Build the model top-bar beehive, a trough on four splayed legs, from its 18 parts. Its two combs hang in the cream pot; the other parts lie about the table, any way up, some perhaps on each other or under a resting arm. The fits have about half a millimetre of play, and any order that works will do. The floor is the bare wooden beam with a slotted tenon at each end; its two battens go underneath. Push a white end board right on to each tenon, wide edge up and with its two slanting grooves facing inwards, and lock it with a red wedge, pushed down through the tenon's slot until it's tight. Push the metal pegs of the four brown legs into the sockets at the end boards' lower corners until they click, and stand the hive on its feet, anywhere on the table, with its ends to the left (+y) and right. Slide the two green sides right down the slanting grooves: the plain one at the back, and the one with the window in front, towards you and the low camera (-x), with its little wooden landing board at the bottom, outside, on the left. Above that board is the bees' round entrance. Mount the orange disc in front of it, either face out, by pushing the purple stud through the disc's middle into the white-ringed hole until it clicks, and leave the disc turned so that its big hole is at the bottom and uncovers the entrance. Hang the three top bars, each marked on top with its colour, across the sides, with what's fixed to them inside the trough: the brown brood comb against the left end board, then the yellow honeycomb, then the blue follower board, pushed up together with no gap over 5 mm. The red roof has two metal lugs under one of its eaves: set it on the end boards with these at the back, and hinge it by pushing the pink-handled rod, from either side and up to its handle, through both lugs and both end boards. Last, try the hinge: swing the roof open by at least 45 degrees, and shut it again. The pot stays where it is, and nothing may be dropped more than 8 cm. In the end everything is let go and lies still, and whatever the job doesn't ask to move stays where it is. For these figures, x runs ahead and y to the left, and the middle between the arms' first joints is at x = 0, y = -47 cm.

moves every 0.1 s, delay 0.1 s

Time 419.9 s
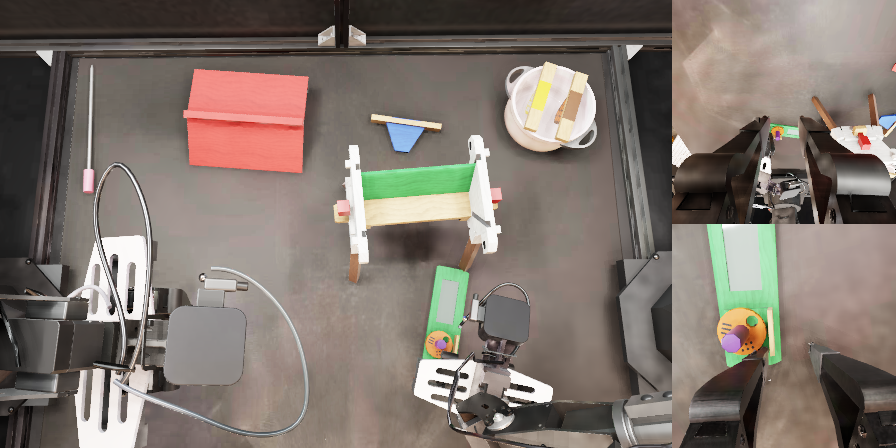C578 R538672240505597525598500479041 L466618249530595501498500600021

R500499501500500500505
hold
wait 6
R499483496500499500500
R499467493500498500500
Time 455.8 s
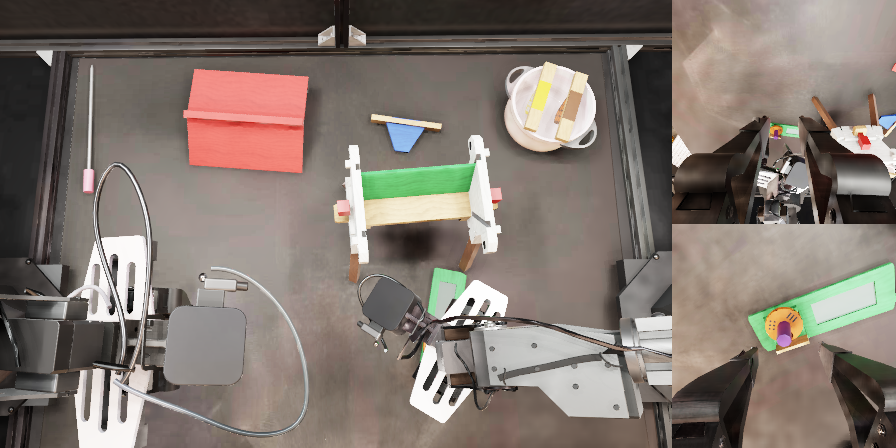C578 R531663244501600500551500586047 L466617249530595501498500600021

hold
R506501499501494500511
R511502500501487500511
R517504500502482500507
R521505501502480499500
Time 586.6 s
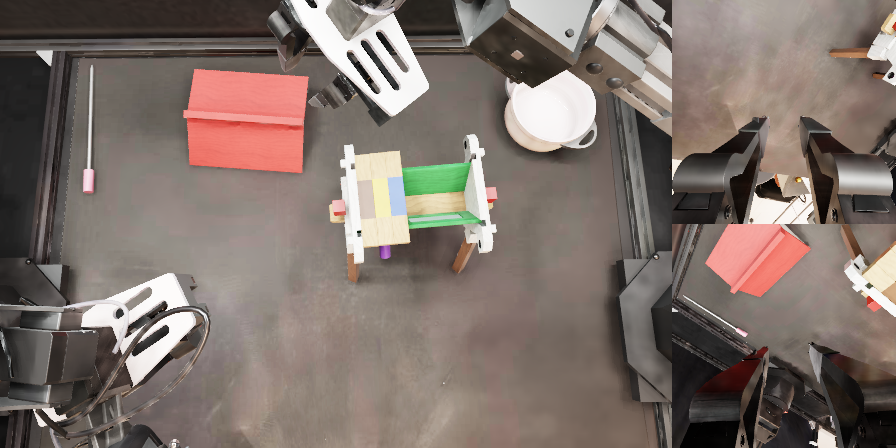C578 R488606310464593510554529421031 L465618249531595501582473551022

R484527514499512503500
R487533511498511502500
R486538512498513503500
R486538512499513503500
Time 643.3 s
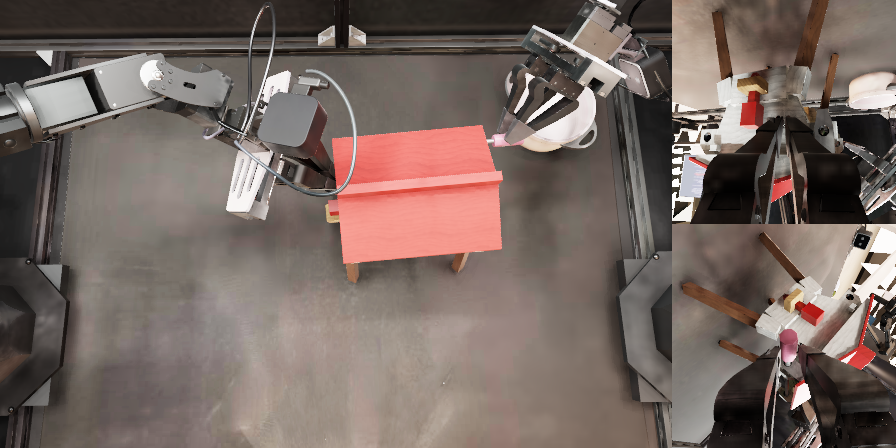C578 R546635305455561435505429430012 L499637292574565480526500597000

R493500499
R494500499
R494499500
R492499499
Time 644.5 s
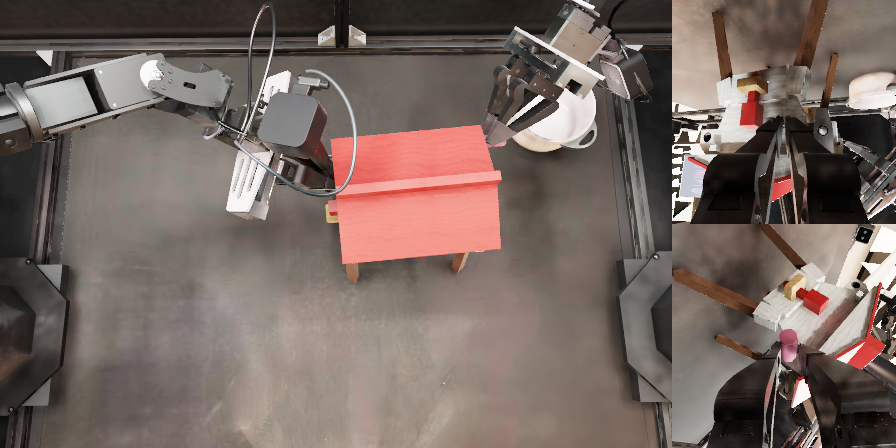C578 R541635305455561435505429430012 L499637292574565480526500597000

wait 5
R500499500501500500514
R500500499501500500514
R500500500501500500511
hold
hold
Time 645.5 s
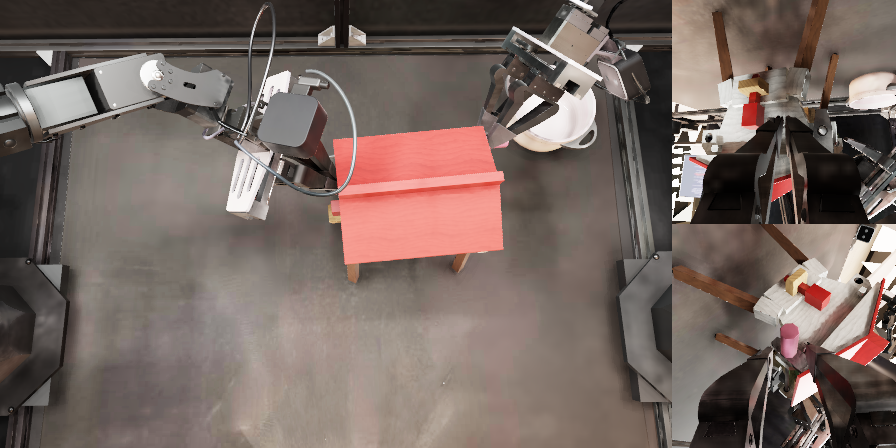C578 R541635305455561435505429429024 L499637292574565480526500597000

hold
hold
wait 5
R507489508 L488490502500500501500
R513478517501500500500 L475479503
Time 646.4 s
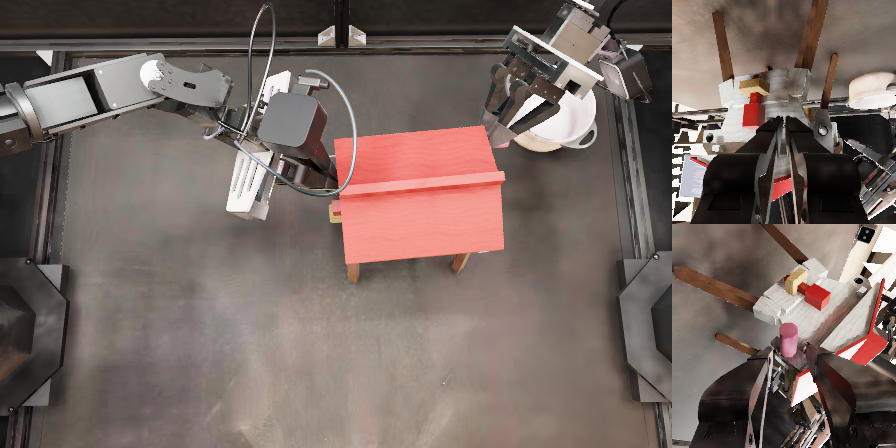C578 R542634305456562435505429429024 L498637291573565479527501596000

R507469512507501502500 L470476492501497505500
R498466502512502505500 L471478482502494509500
R491469494513502505500 L478484477503496509500
R486472488514501506500 L481487470503497509500
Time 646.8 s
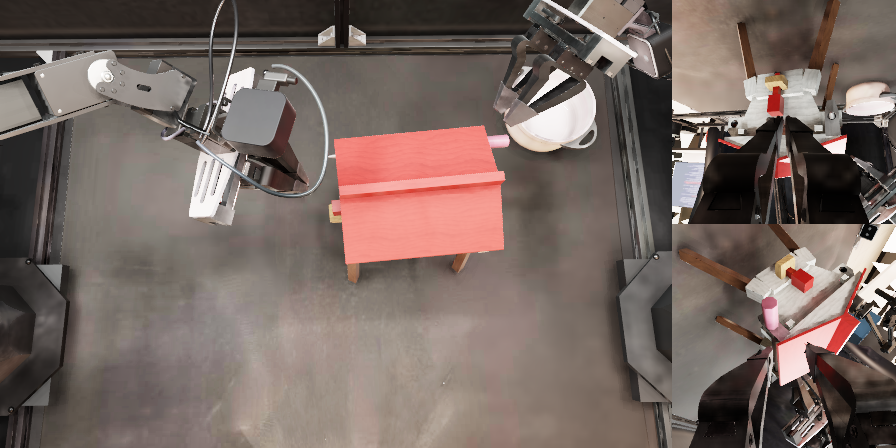C578 R543623308452567443506438422024 L488630286568571483521503598000

R484475484515502506500 L479488469503496511500
R487481486512501505500 L483490476503497508500
R486485486512501505500 L483491475504497509500
R485486486514502505500 L481490475504495510500
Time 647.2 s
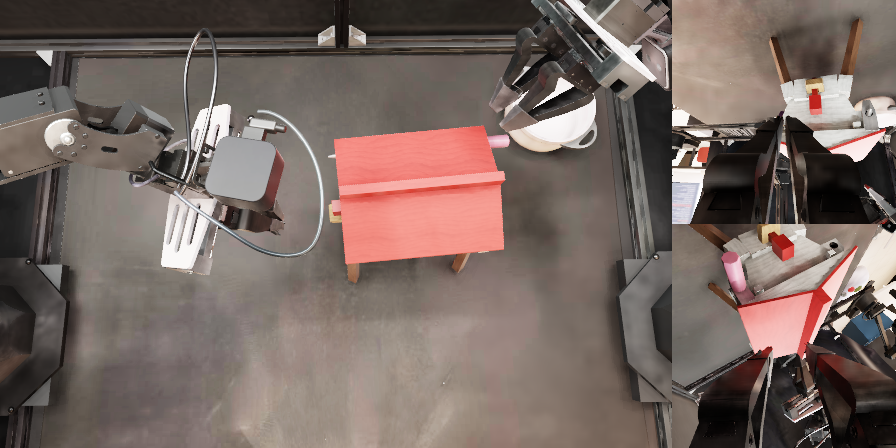C578 R538615303446571455509452413024 L482627277560579488515504599000

R487489488511501505500 L485491477503497508500
R487493488512501505506 L484491475503498509500
R486497488513502505506 L481491475503495511500
R487498489512501505500 L484491476503496509500
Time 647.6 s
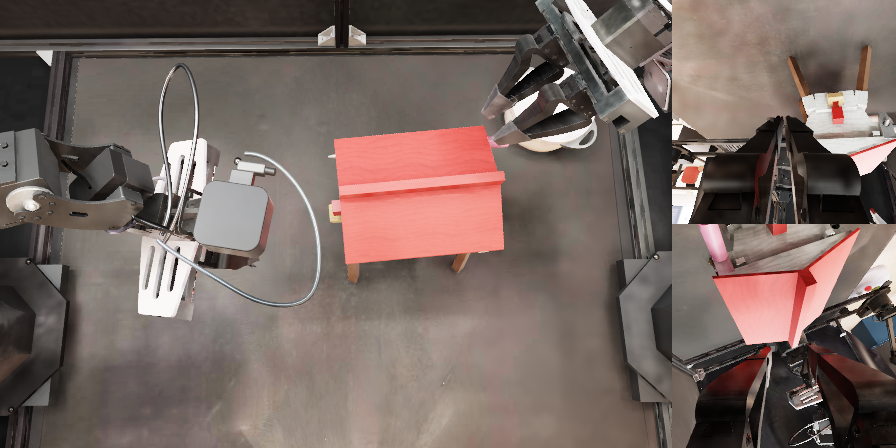C578 R535611299441574467509466407027 L477625268551586491510504599000

R486502487512501505500 L486488475504497508500
R487508489512501505500 L486487478504496508500
R487509490512501505500 L488487479504497507500
R489510491510500504500 L490488482503498506500
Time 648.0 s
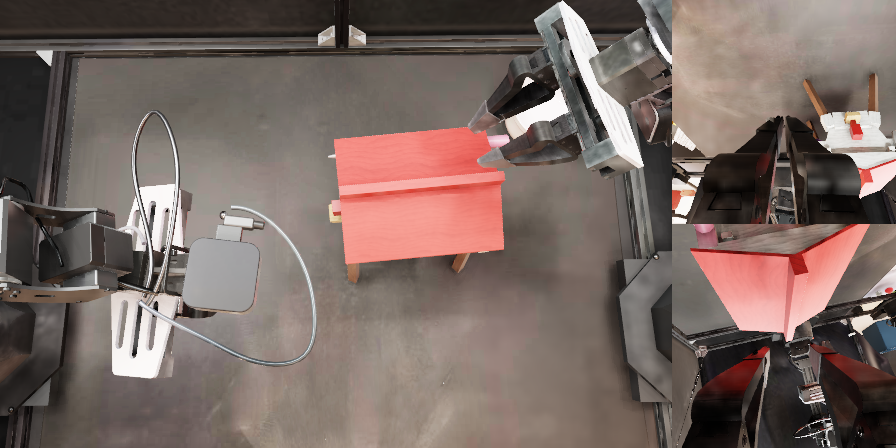C578 R530610293434573481509483402029 L470622257539592496504503600000

R490511493509500503500 L493489487503497504500
R491511495507500502500 L495491490502497504500
R492509495506500502500 L497492493502498503500
R495508498504500501500 L499493497
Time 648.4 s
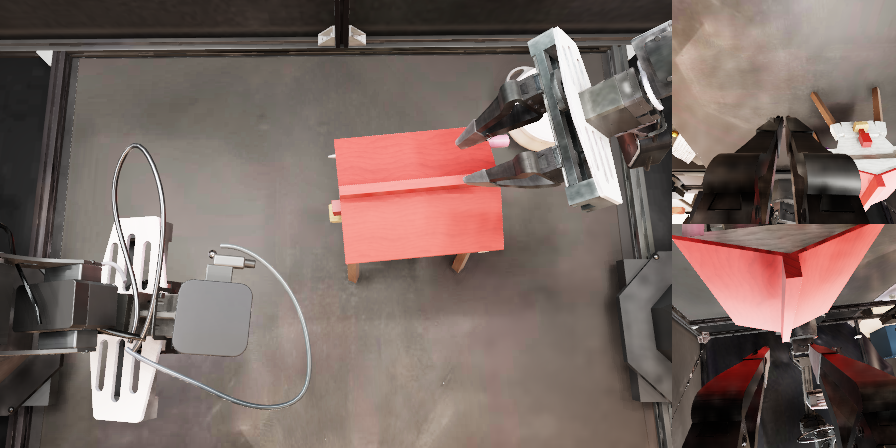C578 R528612291432572488509491401029 L467620252533594498501502600000

R495508498503500500500 L500494497
R495509498503500500500 L500493496501498500500
R494508498504500500500 L499493496502498501500
R494508498504499501500 L500493495
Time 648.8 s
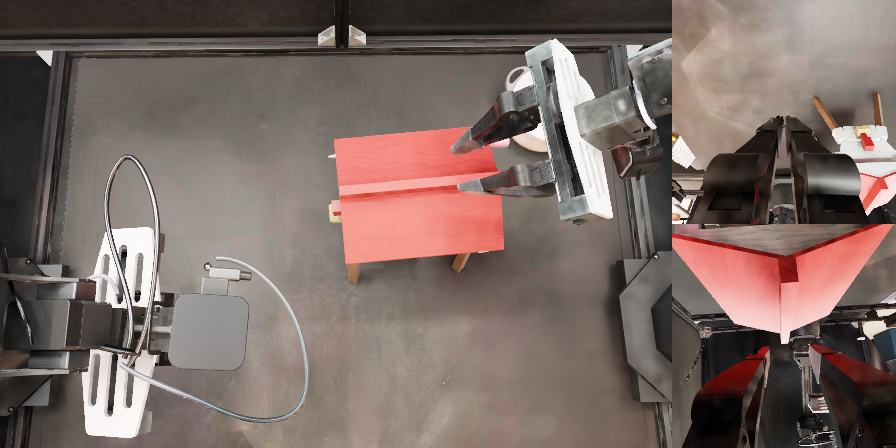C578 R527613289430571492508497400029 L465620250530595499499501600000

R495508498503500501500 L500494496502499501500
R496506500 L501495499
R496505500 L503496501
R498505500 L504497502
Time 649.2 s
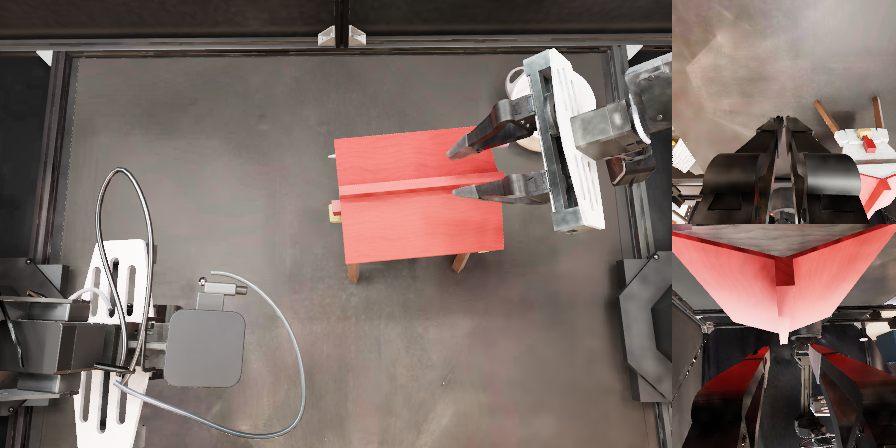C578 R526614289429570494507499400029 L464619248528596500499501600000

R498506501 L505497502
R498506501 L505497502
R498505500 L503498501
R498504501 L502499501
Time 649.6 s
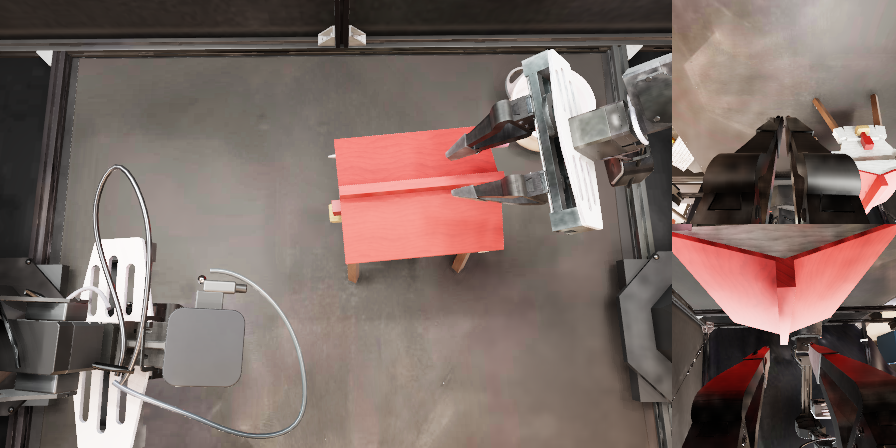C578 R526614289429570494507499400029 L465618249530596501498500600000

R499503500
hold
hold
hold
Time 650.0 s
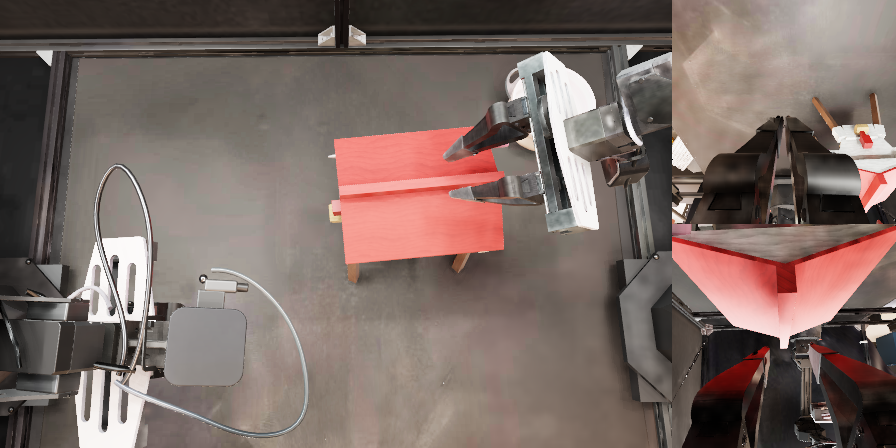C578 R526615289430571494508499400029 L465618249529596501498500600000

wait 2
R495504500
R491508500
R491507500
R492507500
R493506500
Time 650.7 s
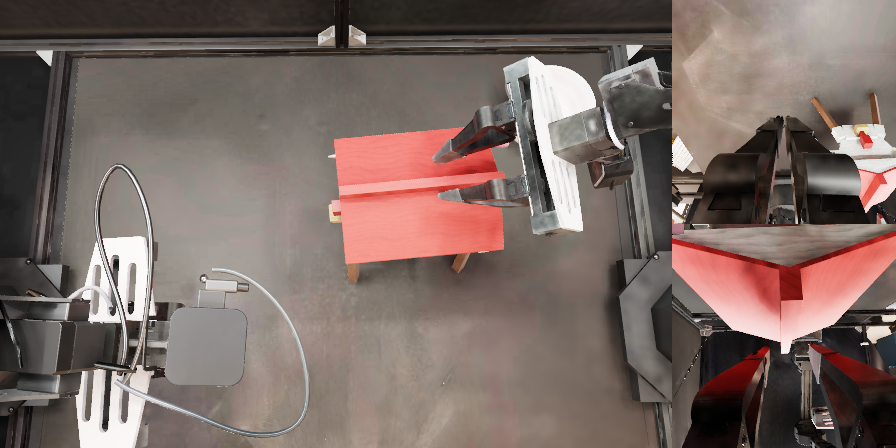C578 R523617289430571494508499400029 L465618249529596501498500600000

R493506499
R495506500
R495504499
R495506499
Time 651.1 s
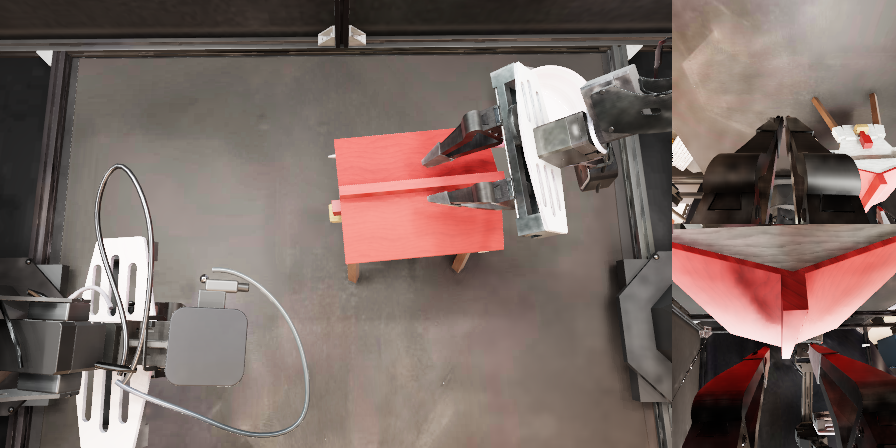C578 R521620289430571494508499400029 L465618249529596501498500600000

R495504499
R497504499
R498503499
hold
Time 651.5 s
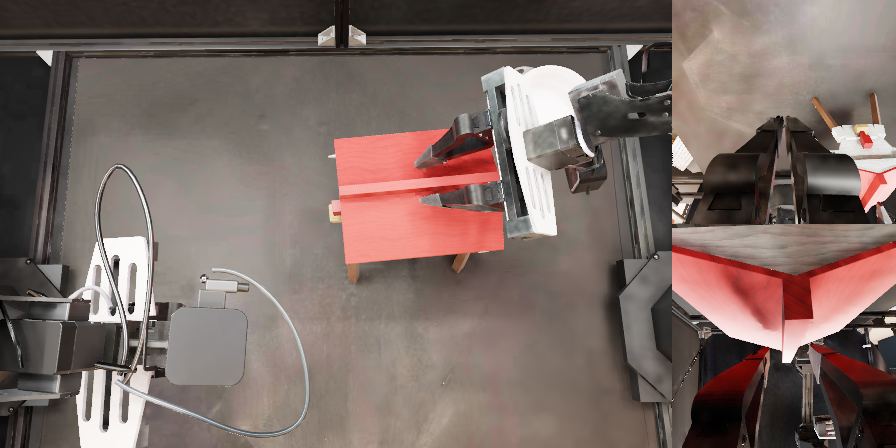C578 R519621289430571494508500400029 L465618249529596501498500600000

hold
hold
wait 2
R501500500500500500471
R500499500500500500470
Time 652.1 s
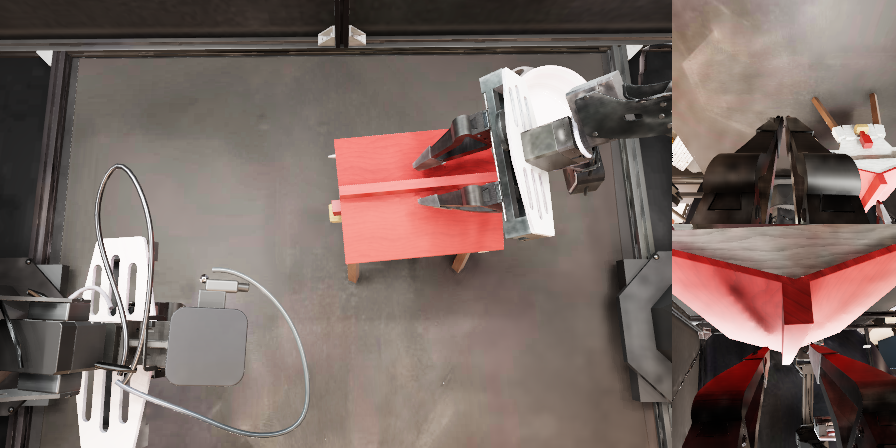C578 R519621288430571494508499400017 L465618249529596501498500600000

R501499501500500500483
R500499500500499500491
R501500500500500500491
R500500501500500500491
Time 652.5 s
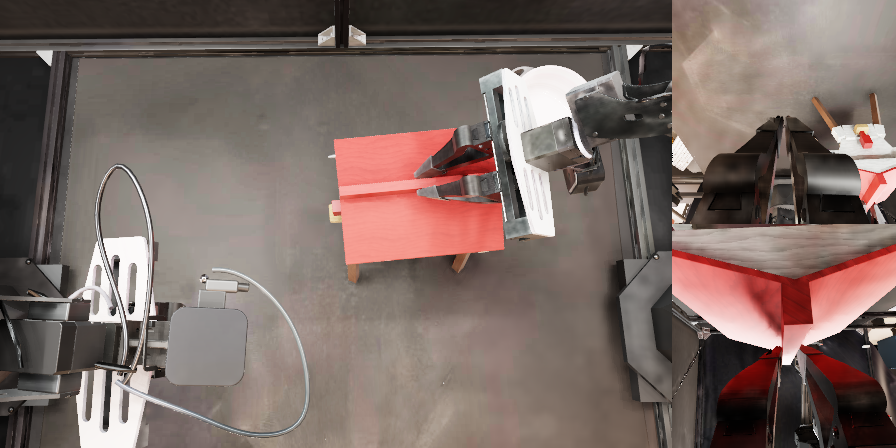C578 R519621288430571494508499400010 L465618249529596501498500600000

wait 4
R500498502497500499491
R500496504494500499491
R499493507488500499491
R499491509484501499491
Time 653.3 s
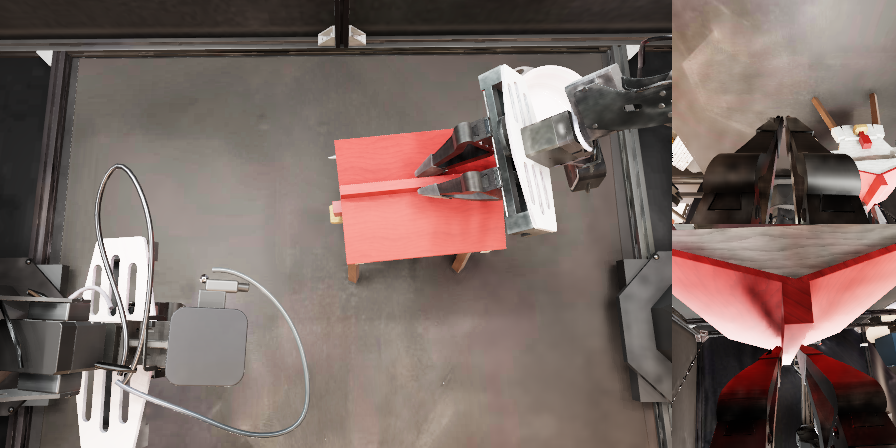C578 R519620289431571488509492401010 L465618249529596501498500600000

R499491512480501499491
R499490513478501499491
R499491513480501499491
R499493511484501499491
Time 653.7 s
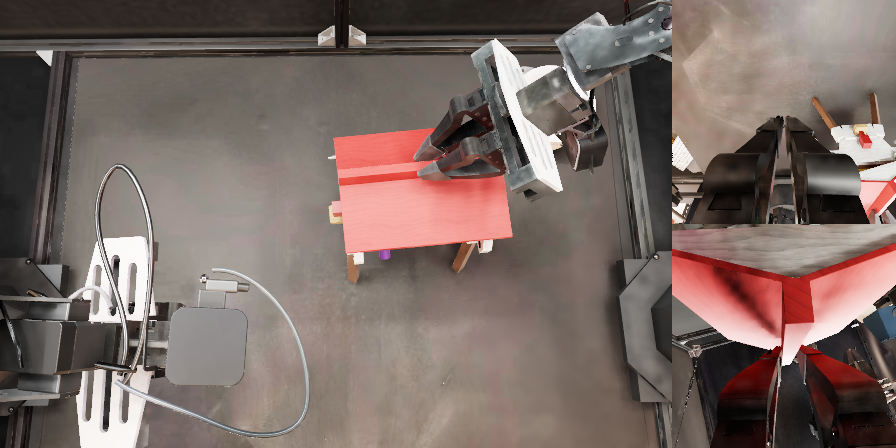C578 R519618293432568472509469405010 L465618249529596501498500600000

R499495509486501499491
R499495510487501499491
R500495510487501499491
R500495511487501499491
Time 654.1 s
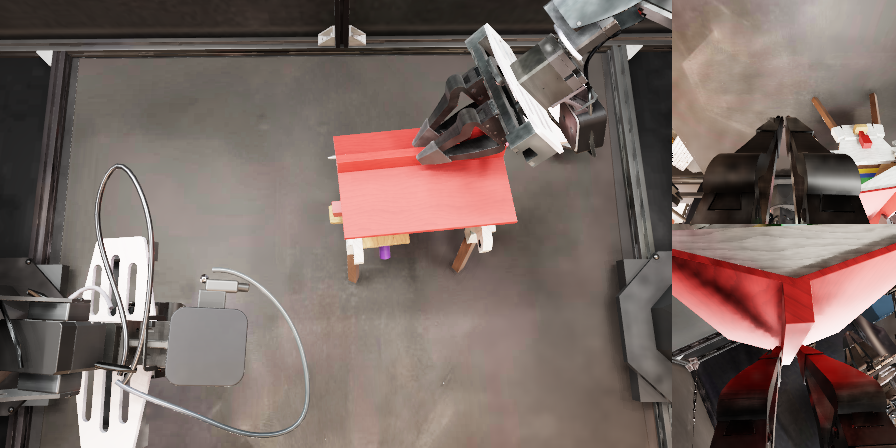C578 R519617296433563461508454411010 L465618249529596501498500600000

R500496510487501499491
R500496510487501499491
R499495514483501499491
R500496516480501499491
